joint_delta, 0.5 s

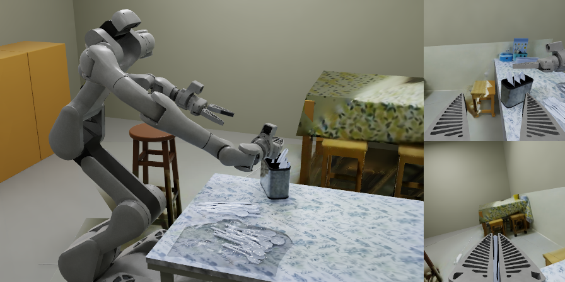R joints 18 -23 -108 -48 92 18 55, 606 138 208, 12 98 -15, 97 -15 -21, 8. L joints 127 -3 -8 -164 -5 16 -6, 350 250 241, 95 -2 -32, -2 -100 1, 119. Camera 980 -1667 873, -32 88 -34, 94 34 0

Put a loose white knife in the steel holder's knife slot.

R486516501533497512517497
